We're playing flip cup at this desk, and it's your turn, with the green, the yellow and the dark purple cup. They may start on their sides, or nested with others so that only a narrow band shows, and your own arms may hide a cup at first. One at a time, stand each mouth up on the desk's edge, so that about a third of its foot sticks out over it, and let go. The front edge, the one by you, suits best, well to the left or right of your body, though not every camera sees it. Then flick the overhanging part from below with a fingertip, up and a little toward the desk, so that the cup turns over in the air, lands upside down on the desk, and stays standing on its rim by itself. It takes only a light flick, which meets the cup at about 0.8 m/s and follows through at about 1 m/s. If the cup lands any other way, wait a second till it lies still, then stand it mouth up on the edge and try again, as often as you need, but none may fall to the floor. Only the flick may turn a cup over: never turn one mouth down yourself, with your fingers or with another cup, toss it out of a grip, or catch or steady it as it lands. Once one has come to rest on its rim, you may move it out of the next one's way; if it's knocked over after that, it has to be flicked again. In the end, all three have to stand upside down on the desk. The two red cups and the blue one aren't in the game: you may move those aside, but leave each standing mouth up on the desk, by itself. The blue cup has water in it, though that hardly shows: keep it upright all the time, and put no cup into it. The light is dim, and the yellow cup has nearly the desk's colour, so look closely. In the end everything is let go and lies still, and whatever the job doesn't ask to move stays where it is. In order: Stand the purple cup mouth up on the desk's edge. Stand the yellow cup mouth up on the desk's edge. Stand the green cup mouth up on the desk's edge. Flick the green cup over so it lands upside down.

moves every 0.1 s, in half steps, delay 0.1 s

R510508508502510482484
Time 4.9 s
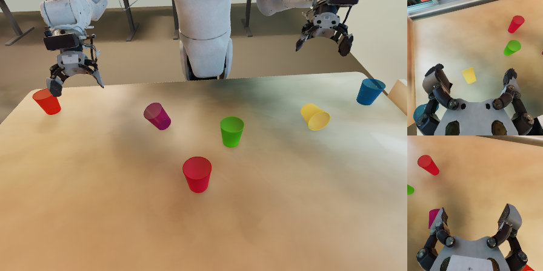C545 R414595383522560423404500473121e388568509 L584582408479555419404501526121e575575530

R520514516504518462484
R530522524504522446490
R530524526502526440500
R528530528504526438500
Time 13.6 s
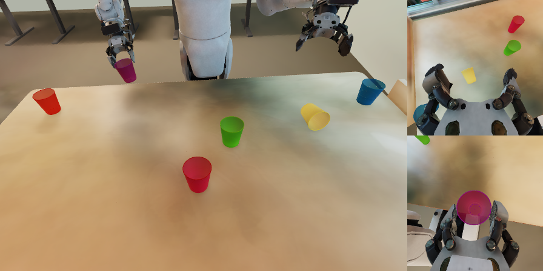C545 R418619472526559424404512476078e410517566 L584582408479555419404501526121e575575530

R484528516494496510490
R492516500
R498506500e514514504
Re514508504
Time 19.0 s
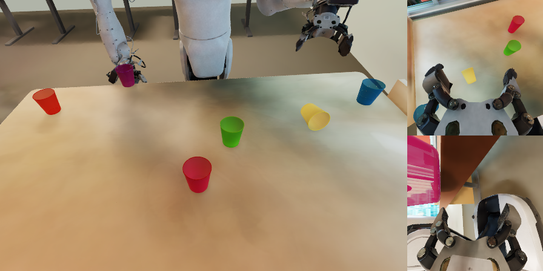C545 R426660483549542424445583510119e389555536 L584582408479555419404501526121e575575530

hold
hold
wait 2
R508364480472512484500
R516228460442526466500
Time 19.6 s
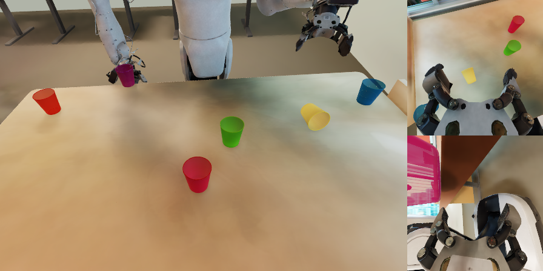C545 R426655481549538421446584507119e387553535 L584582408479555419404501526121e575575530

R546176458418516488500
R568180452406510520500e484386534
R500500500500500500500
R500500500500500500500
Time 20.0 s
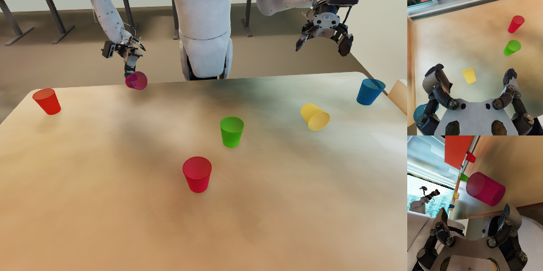C545 R429627477545514412452587490120e382541539 L584582408479555419404501526121e575575530

R496486492486498514500
R510462488488502502500
hold
hold
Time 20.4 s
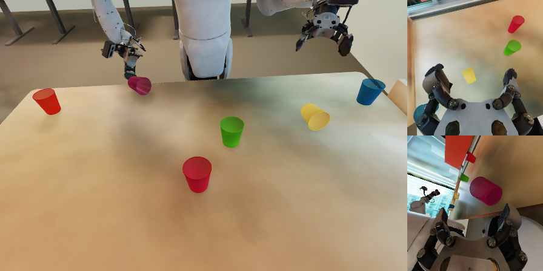C545 R429626477545513411449585487120e383541539 L584582408479555419404501526121e575575530

hold
hold
hold
hold
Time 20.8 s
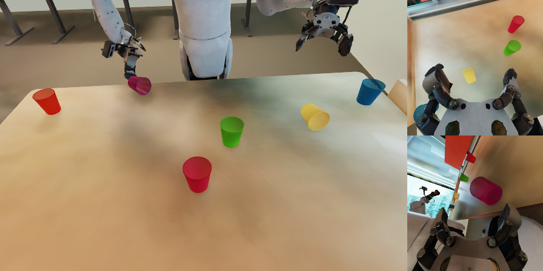C545 R429626477544513411449585487120e383540540 L584582408479555419404501526121e575575530

hold
hold
hold
hold
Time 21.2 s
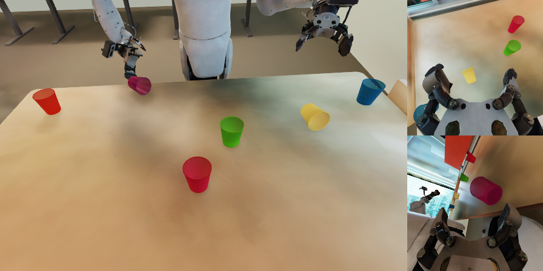C545 R429626477544513411449585487120e383540540 L584582408479555419404501526121e575575530

hold
hold
R502496494506500516485
R504490490514502532485
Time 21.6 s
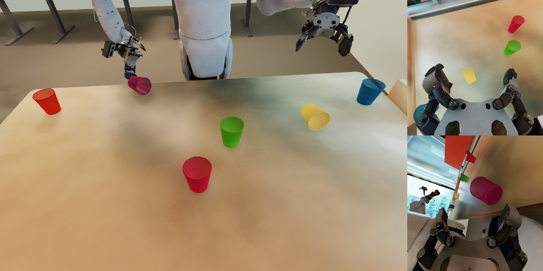C545 R429626477544513411449585487120e383540540 L584582408479555419404501526121e575575530

R506480484518500542490
R508476482522498546500
R504476466524496546500e442430412
R500476454526494544500e421458284
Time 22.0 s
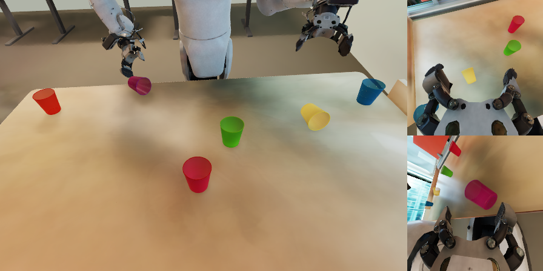C545 R428625472533540415422563499105e375527529 L584582408479555419404501526121e575575530

R494478426526488544500
R496484408532480544500e514460140
R477486386538474554500e563406196
R457474358534470560500e589350276
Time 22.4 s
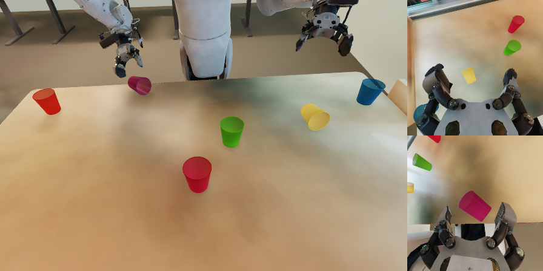C545 R426624462523560423410544507105e366523489 L584582408479555419404501526121e575575530

R461468368528472554500e595342364
R477470390526474544500
R494480428530476536500
R504480446530474536500
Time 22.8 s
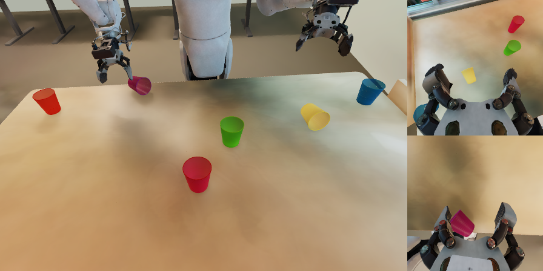C545 R417622440506586449400504495105e386495454 L584582408479555419404501526121e575575530

R516484476532472532500
R526486492534472530500
R532490514536472528500
R540494524538470526500
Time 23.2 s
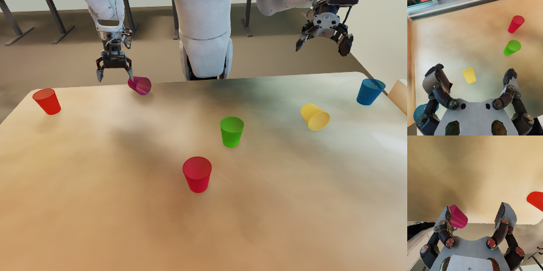C545 R419620439492596473404485475105e404482445 L584582408479555419404501526121e575575530

R544498542540470524500
R548500552542470520500e586502468
R550504558544470516500e580512470
R550506554544470514500
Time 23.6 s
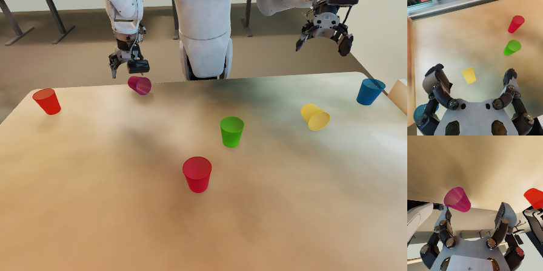C545 R427619450478598501414481452105e422481439 L584582408479555419404501526121e575575530

R544510544548470510500
R540512534548472508500
R524512510536480506500
R514510496526484502500
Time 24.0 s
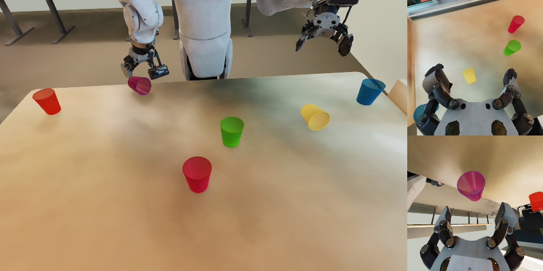C545 R435620459468591528426495432105e436485434 L584582408479555419404501526121e575575530

R504506490510492502500
R502504494
hold
hold
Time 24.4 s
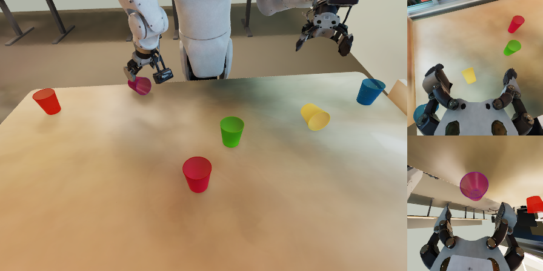C545 R436621459466588533430500429105e439489433 L584582408479555419404501526121e575575530

hold
R500514500500498498492
R498530500500498498492
R496542504502498500495
R496548504502496500500
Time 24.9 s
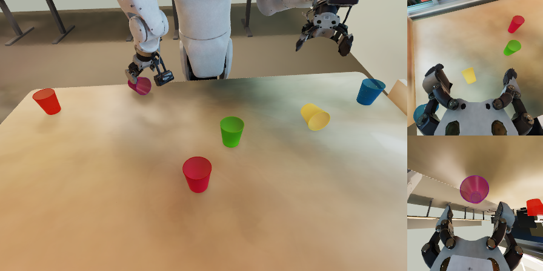C545 R436623459467588533430500428099e440491432 L584582408479555419404501526121e575575530

R496550504
R494550504500496500500
R494540504
R496528504
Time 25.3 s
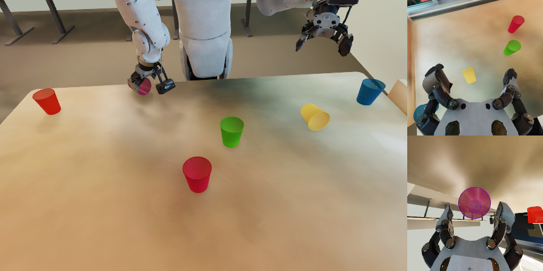C545 R435634459466588533432501426098e442501429 L584582408479555419404501526121e575575530

R498514500
R498506498
R498502498
hold
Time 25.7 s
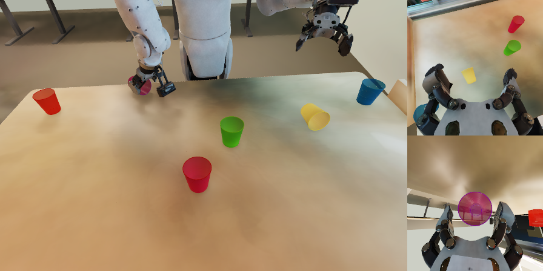C545 R435636460466588533433501426098e442504428 L584582408479555419404501526121e575575530

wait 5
R498500500500498500460
R498500500500498500460
R500498500500500500469
R500498500500500500478
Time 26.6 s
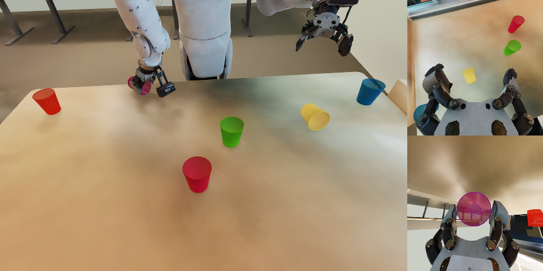C545 R435637459465588532433501426078e442503428 L584582408479555419404501526121e575575530

R498470502500500500478
R496442504500500500478
R476434490494502500490
R458440480490502498490
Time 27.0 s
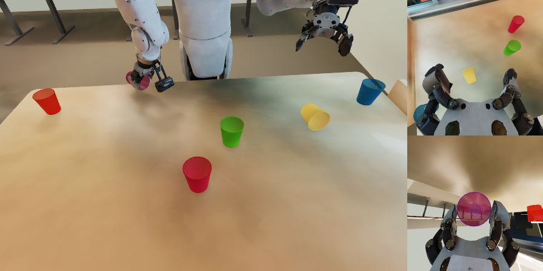C545 R434631461465588533433501426078e441499429 L584582408479555419404501526121e575575530

R444458466472508494490
R442472456454512488490
R432478456448514484490
R428480456450516484490
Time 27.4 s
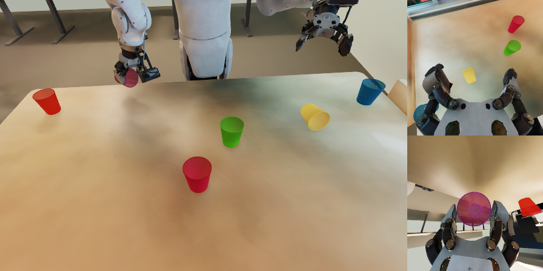C545 R425624454471594516430490429078e432486434 L584582408479555419404501526121e575575530

R428484462452518482490
R430486466452518478490
R438488488454518474490
R446492500454518474490
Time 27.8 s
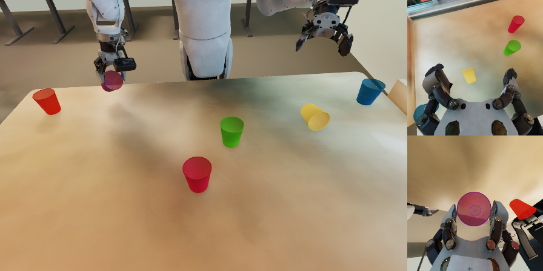C545 R411621443488597478420477445078e411482442 L584582408479555419404501526121e575575530

R462494526458518470490
R472496542460516468490
R490498570462514466490e384578573
R502500586462514466490e388596589
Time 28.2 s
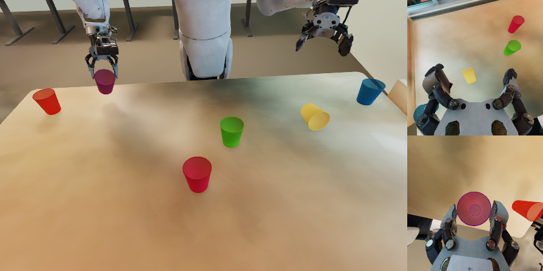C545 R406619444504587451411480458078e392488451 L584582408479555419404501526121e575575530

R514502602466514462490
R519504608466512462490
R528508604476508470490
R534514596484506478490
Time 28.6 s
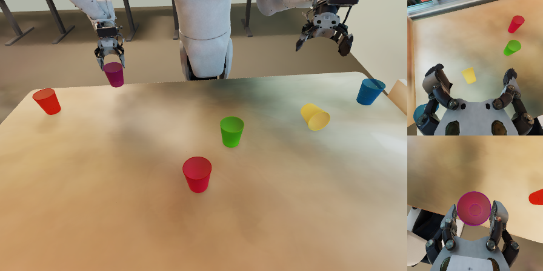C545 R411618463522564426405496468078e371509473 L584582408479555419404501526121e575575530

R526518562492502490490e478544596
R512524538
R504514510
R500504500
